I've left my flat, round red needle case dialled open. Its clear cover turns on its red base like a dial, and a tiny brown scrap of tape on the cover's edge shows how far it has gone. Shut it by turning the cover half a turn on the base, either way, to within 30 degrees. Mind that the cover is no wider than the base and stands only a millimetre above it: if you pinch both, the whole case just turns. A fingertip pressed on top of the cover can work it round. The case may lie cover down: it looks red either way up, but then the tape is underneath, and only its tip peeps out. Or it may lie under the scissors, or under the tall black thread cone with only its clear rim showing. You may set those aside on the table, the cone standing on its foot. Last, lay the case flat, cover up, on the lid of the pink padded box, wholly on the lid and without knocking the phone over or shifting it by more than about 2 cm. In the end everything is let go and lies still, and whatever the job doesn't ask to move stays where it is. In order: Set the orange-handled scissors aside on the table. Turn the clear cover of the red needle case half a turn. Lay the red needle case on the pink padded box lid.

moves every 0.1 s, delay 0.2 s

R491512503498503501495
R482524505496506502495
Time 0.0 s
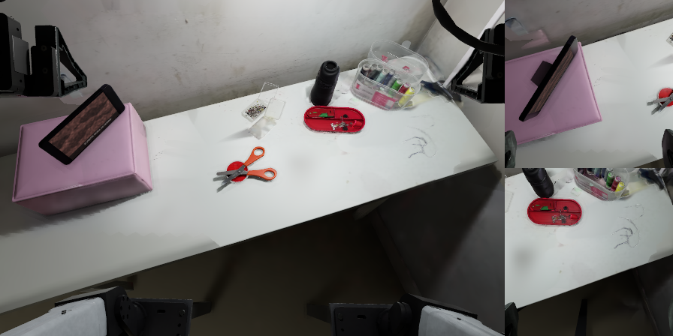C565 R569563307499588548600502499098 L433561309504588548600497498098

R477532506494508502500
R477531507495511502494
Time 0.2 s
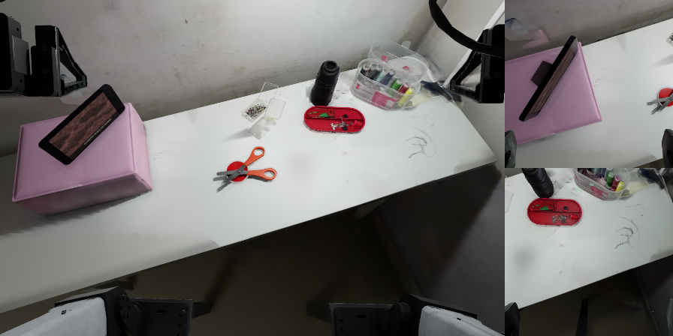C565 R564568307497590544600503499094 L433561309504588548600497498098

R480528508497514501494
R481528509497515501500
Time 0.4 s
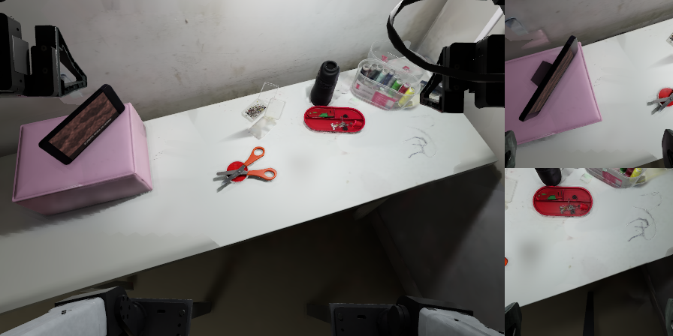C565 R560574308498591540600504496090 L433561309504588548600497498098

R480529509497515501495
R480531511497515501495
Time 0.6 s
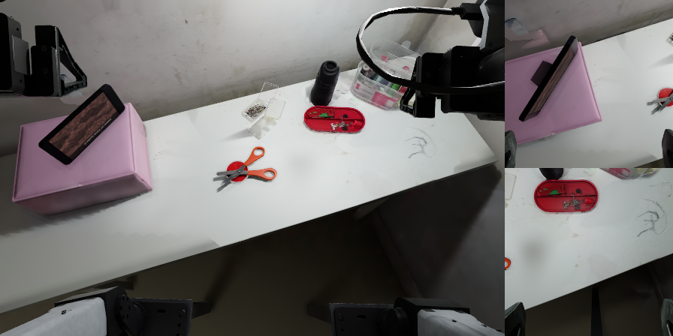C565 R556579309499592538599505491087 L433561309504588548600497498098

R480533511496515501500
R479533511495515502494
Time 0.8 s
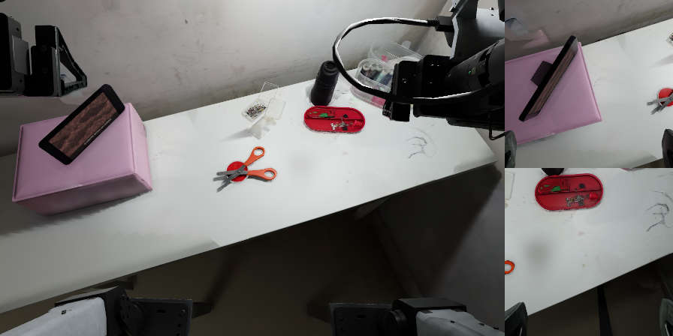C565 R552582310499593537599506487084 L433561309504588548600497498098

R478532512495515502494
R478531511495515501500
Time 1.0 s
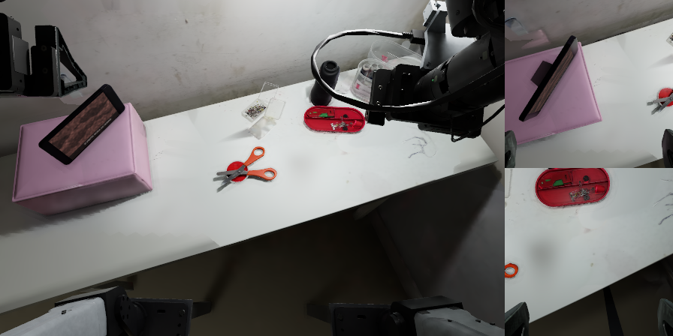C565 R548588311500594533598506482081 L433561309504588548600497498098

R476532510495515501494
R475532509494516501494
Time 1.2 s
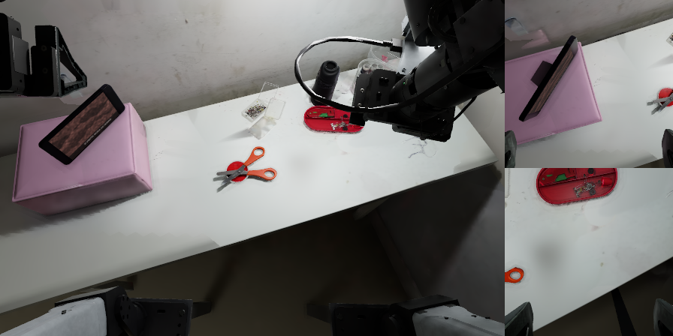C565 R544593313500595530597507477079 L433561309504588548600497498098

R476531508494516501500
R474531509493516501492
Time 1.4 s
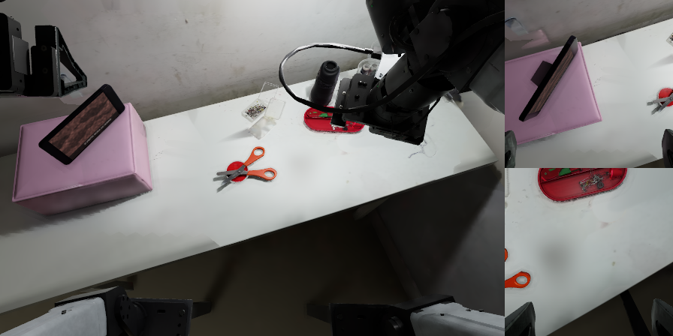C565 R539598315501596527595507471073 L433561309504588548600497498098

R473529509494515501492
R472526510494514501500
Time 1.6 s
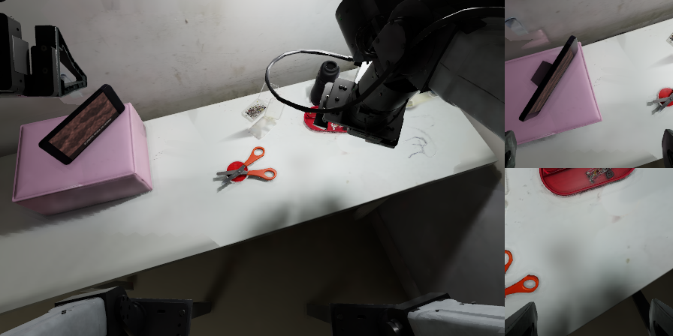C565 R534605316502598521593506463068 L433561309504588548600497498098

R468519512495515502490
R465515514495516503490
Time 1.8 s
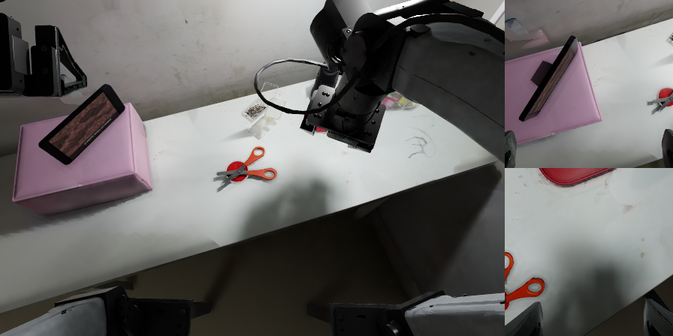C565 R529611317503599516591505458064 L433561309504588548600497498098

R466513512494515503495
R465515509491517503489
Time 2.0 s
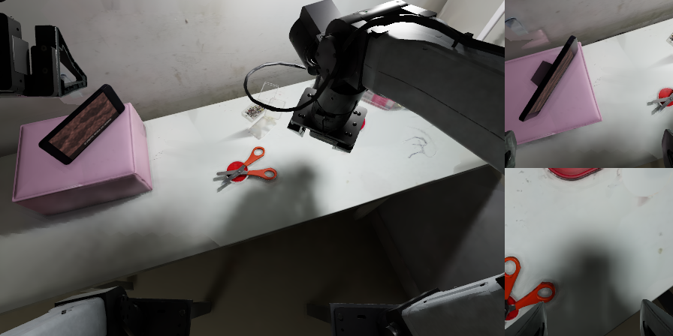C565 R525613320502599515588505453057 L433561309504588548600497498098

R464517506489519504489
R474513500489516503494
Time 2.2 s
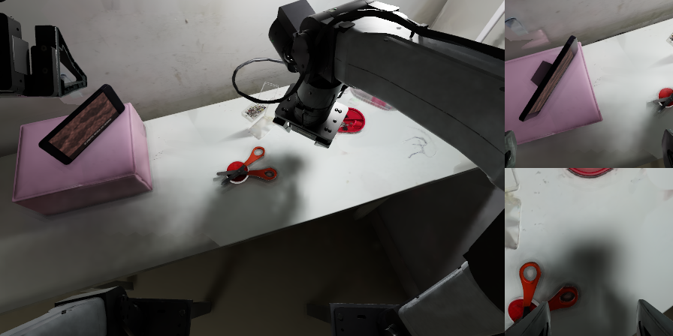C565 R519615323501599513585506447052 L433561309504588548600497498098

R476517497490512501500
R478517496492509500500
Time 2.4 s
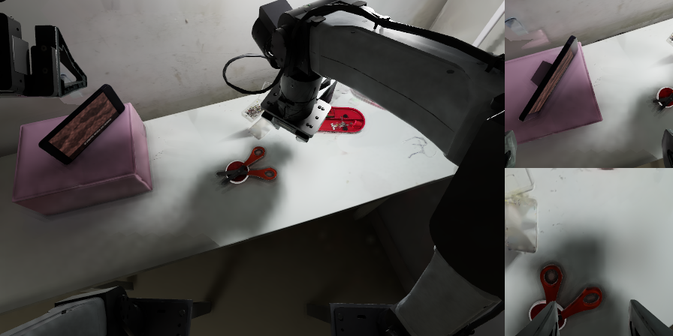C565 R513618326499600510580507441046 L433561309504588548600497498098

R476518498493507500500
R484514495494505499500
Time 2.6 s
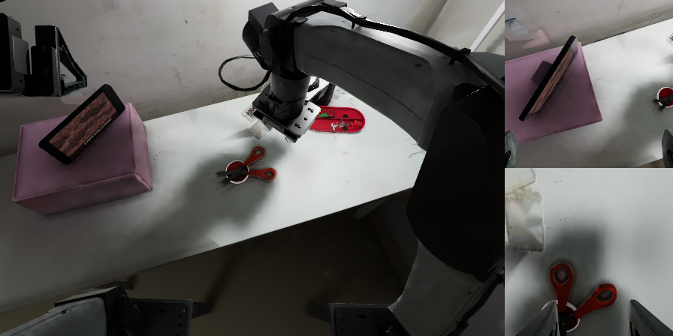C565 R508621327498600506577505436046 L433561309504588548600497498098

R488513496495504499500
R491511498496504499500
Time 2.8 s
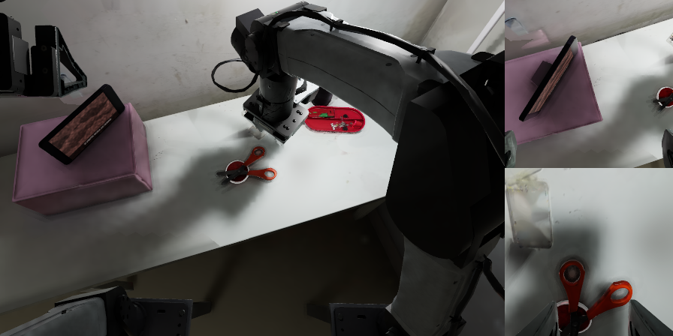C565 R506624327498600504576504435046 L433561309504588548600497498098

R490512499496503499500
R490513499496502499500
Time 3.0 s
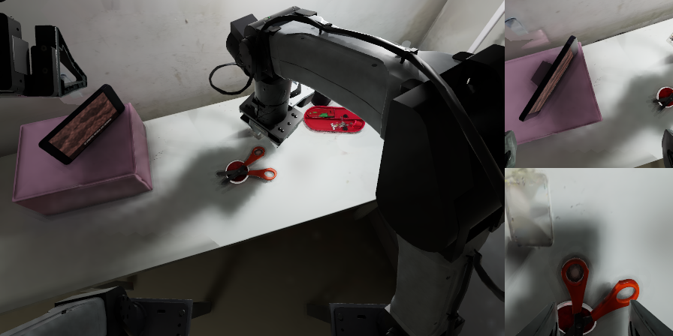C565 R505625327498600504575504434046 L433561309504588548600497498098

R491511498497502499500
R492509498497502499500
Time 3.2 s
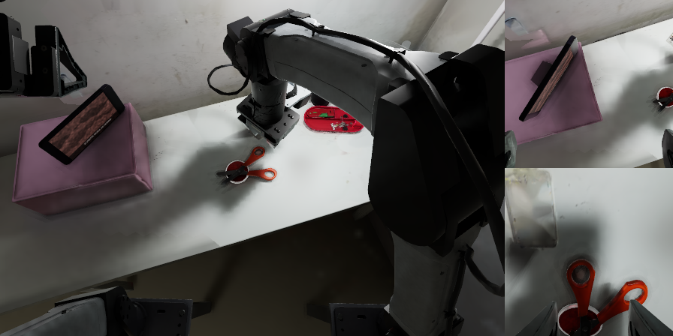C565 R503628327498600502574503433046 L433561309504588548600497498098

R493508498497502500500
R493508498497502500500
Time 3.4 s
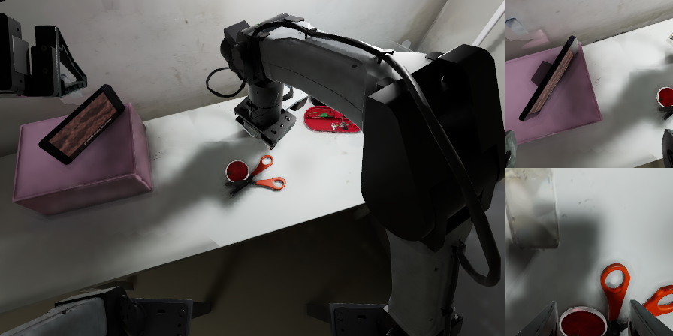C565 R502629327498600502574503432046 L433561309504588548600497498098

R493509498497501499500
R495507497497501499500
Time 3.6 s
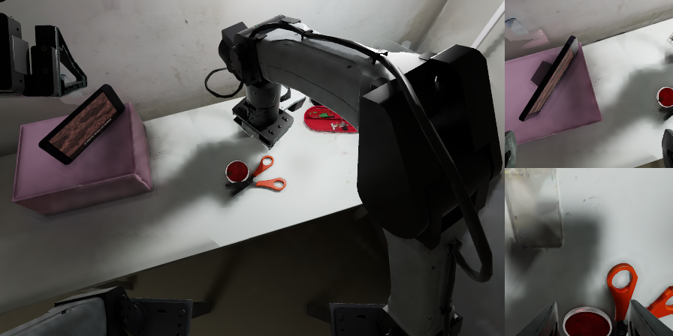C565 R501629328497600502573503432046 L433561309504588548600497498098

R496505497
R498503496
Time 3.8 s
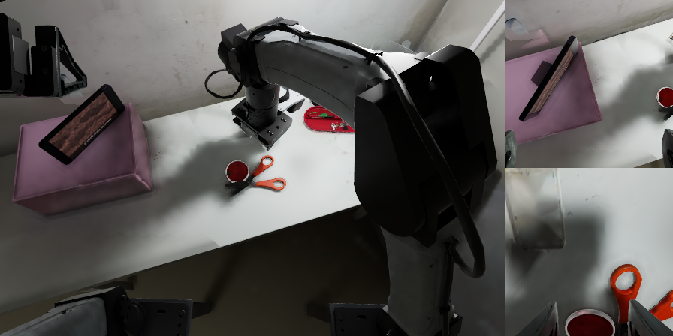C565 R500631328497600502573503431046 L433561309504588548600497498098

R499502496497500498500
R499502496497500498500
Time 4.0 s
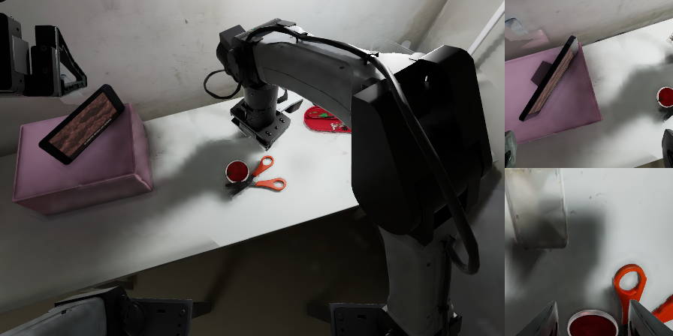C565 R500631328497600502573504431046 L433561309504588548600497498098

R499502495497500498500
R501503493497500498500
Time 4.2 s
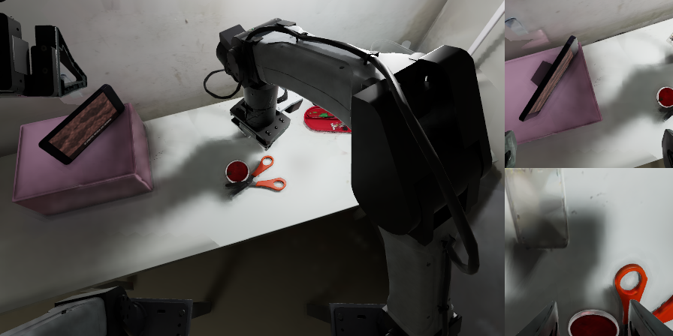C565 R500630329497600502572504431046 L433561309504588548600497498098

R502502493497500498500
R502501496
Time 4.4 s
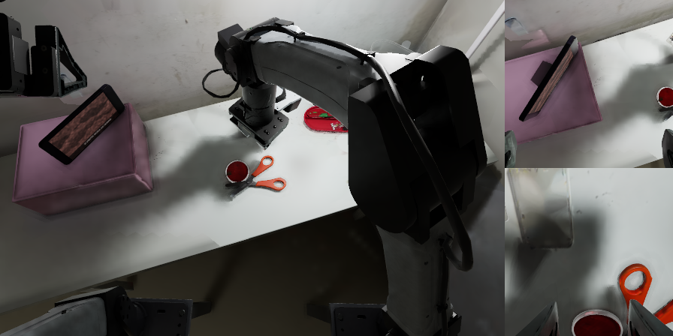C565 R499631328497600501573503431046 L433561309504588548600497498098

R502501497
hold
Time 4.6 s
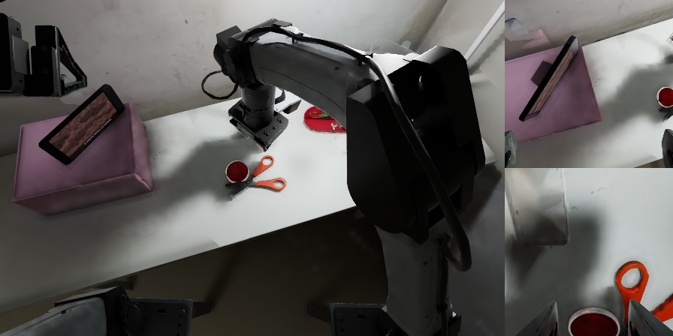C565 R500631327498600500573501431046 L433561309504588548600497498098

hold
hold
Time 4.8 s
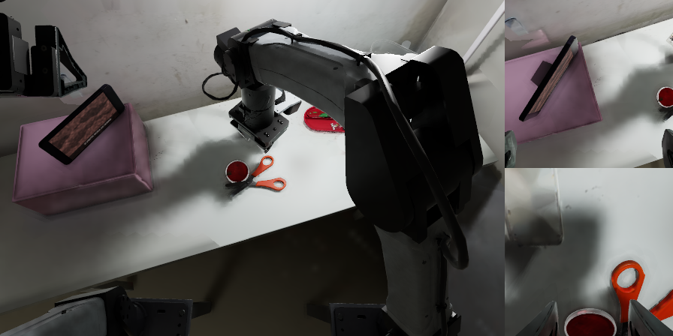C565 R500631327498600499573500431046 L433561309504588548600497498098

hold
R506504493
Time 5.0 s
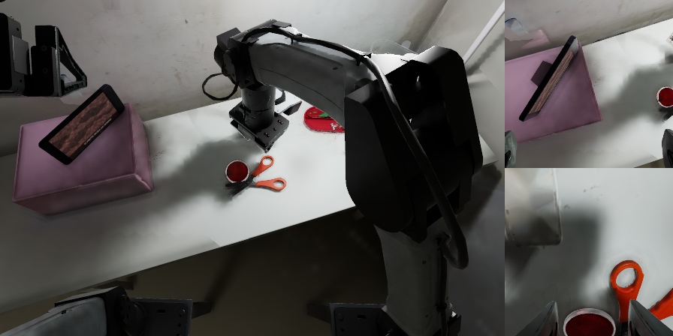C565 R500632327499600499573500431046 L433561309504588548600497498098

R512509486
R511508487
R509502491503499502500
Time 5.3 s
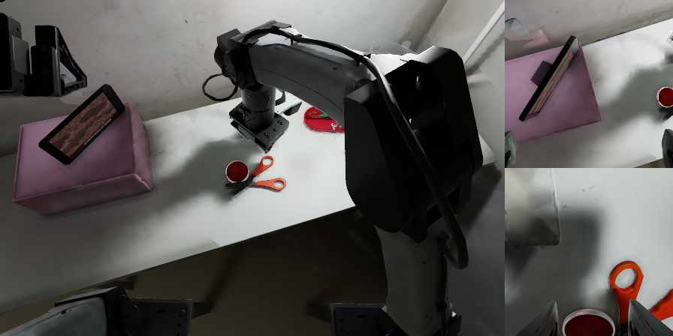C565 R503636323501600495572496431046 L433561309504588548600497498098

R505496498507499504500
R506495498506499504500
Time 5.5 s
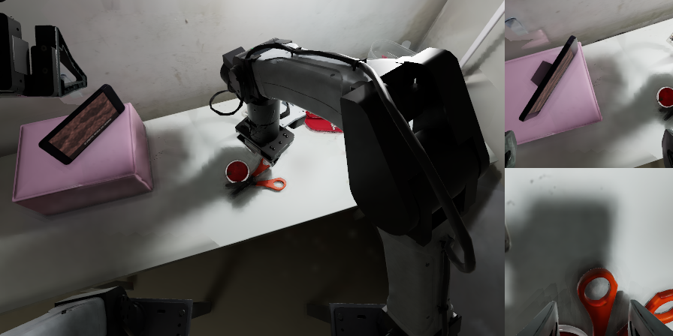C565 R504638321502600494572495431046 L433561309504588548600497498098

R504498501506499503500
R501501505506499503500
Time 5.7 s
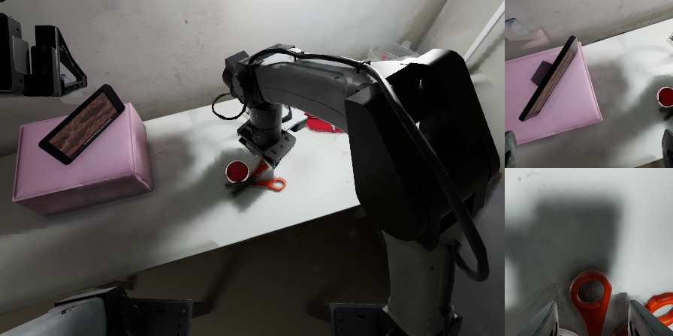C565 R505638319501600495572495431046 L433561309504588548600497498098

R501502504505499503500
R501501505504499503500
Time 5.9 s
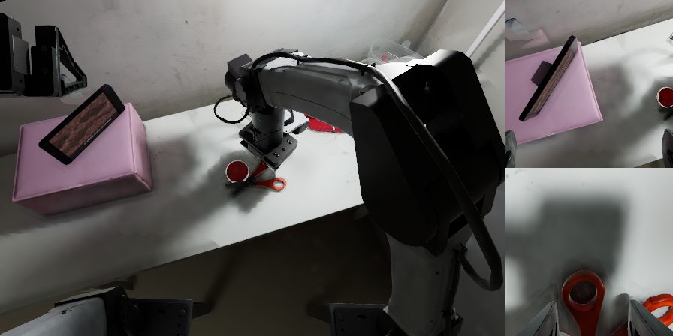C565 R505639319501600496573497431046 L433561309504588548600497498098

R500500505504499503500
R500501505504499502500
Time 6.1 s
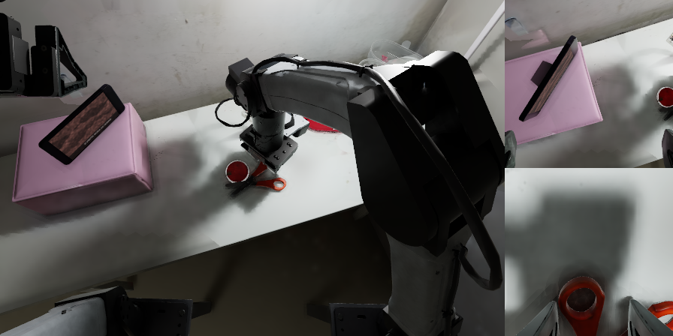C565 R505641319500600496573497431046 L433561309504588548600497498098

R501503503503499502500
R502504502503499501500
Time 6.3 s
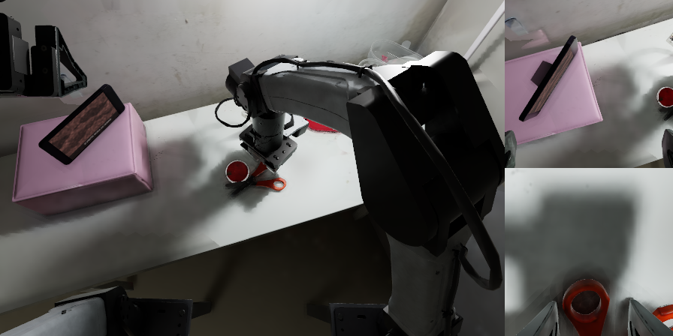C565 R505641319500600497573498431046 L433561309504588548600497498098

R502503502
R502502501
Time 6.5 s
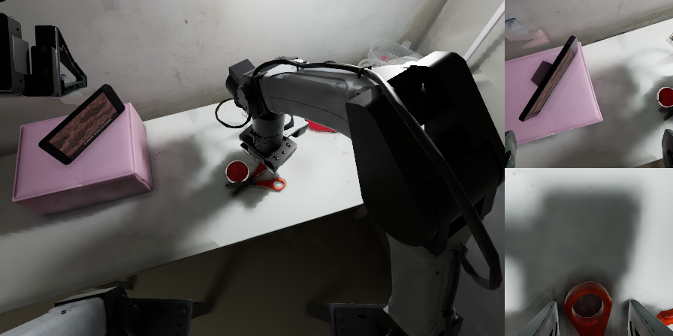C565 R505641320499600498573499431046 L433561309504588548600497498098

R503502502
R503502502
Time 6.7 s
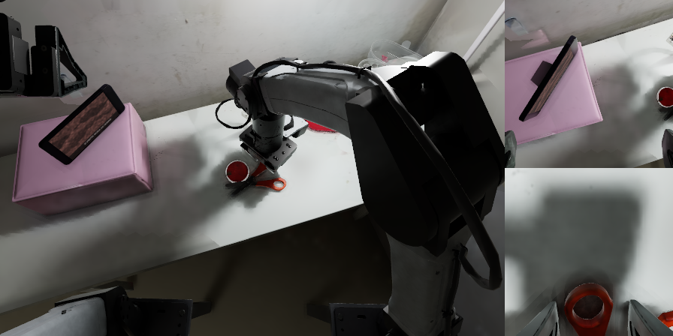C565 R505641320499600498573499431046 L433561309504588548600497498098

R503502502
R503502502
R503502502
R502501501
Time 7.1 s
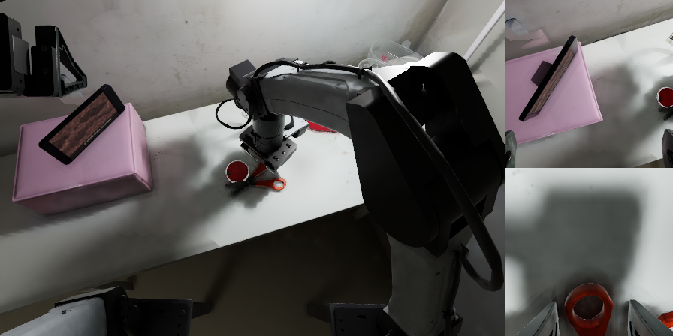C565 R505642320499600499573500431046 L433561309504588548600497498098

R501501501
R501501501
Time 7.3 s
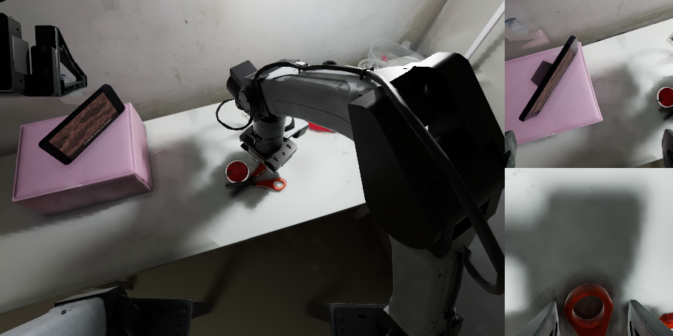C565 R505642320498600500573501431046 L433561309504588548600497498098

R501501501
R502500501500499500495
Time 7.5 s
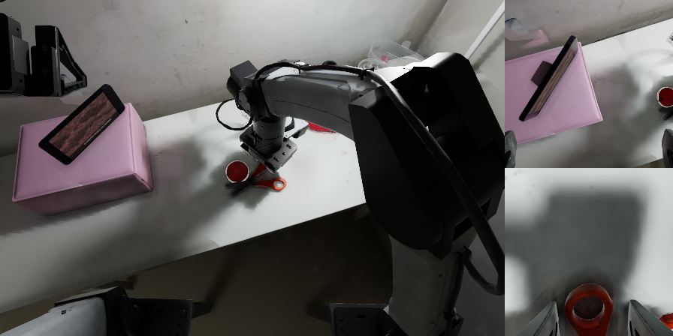C565 R505642320498600500573501432046 L433561309504588548600497498098

R502499501500499500495
R502499500500499500490
R502499500500500500490
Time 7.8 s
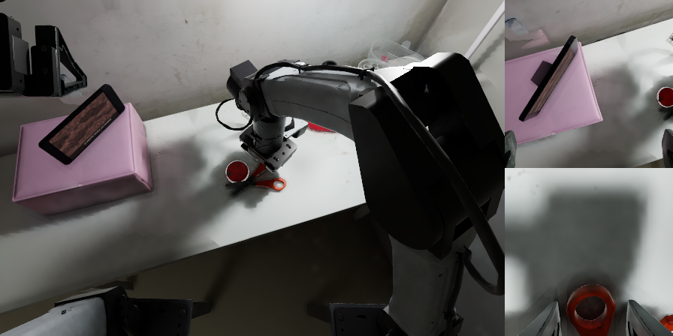C565 R504642320498600500573501432042 L433561309504588548600497498098

R502499500500500500490
R502499500499500500490
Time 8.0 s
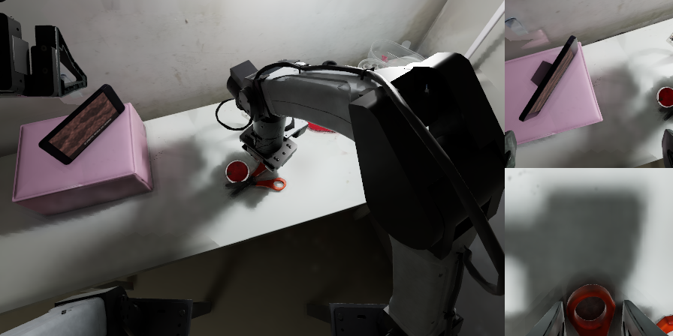C565 R505642320498600500574501432032 L433561309504588548600497498098

R501499500500500500490
R501499500500500500490
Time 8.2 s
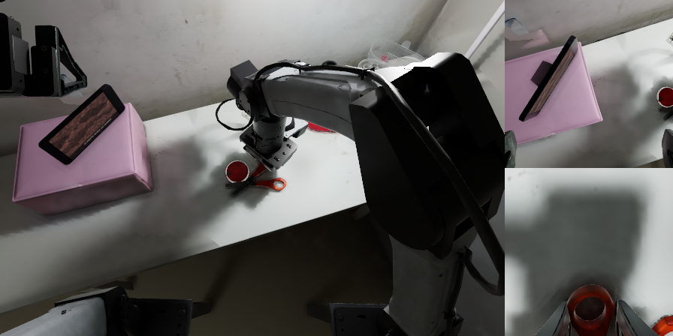C565 R505642320498600500574501432028 L433561309504588548600497498098

R501499500499500500495
R502487500500500500495
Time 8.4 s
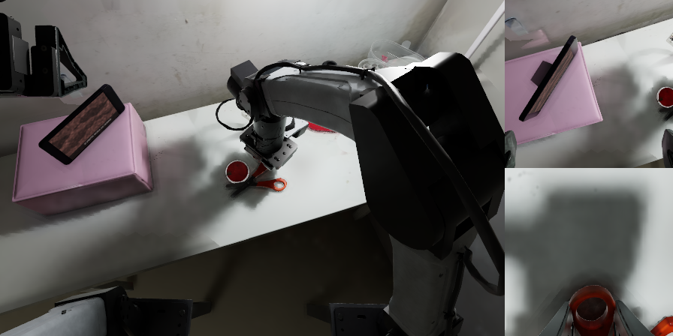C565 R505642320498600500574501432027 L433561309504588548600497498098

R503474500500500500495
R515467502500501500505
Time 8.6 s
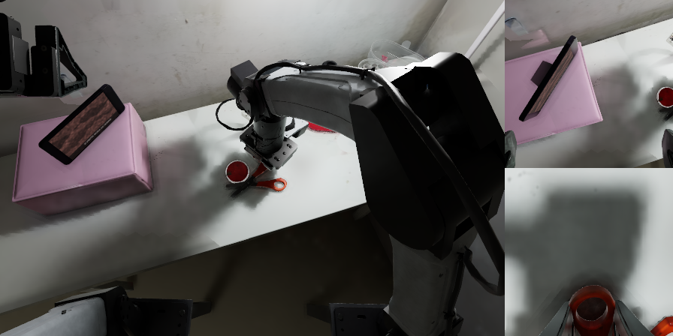C565 R505642320498600500574501433027 L433561309504588548600497498098

R525461506
R535466510
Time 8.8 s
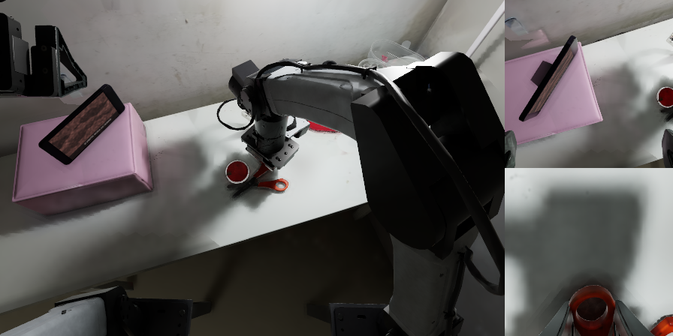C565 R507640319499600498574499432027 L433561309504588548600497498098

R540476510
R542486506
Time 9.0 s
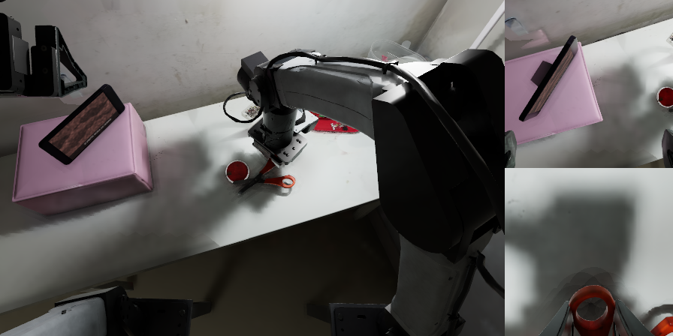C565 R514634322498600500572502430027 L433561309504588548600497498098

R528493500499496499500
R526495500499496499500
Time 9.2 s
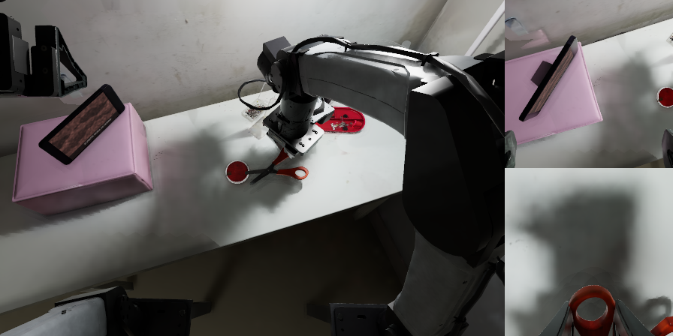C565 R520633324498600500571502430027 L433561309504588548600497498098

R524495503500496500500
R527496503501497500500
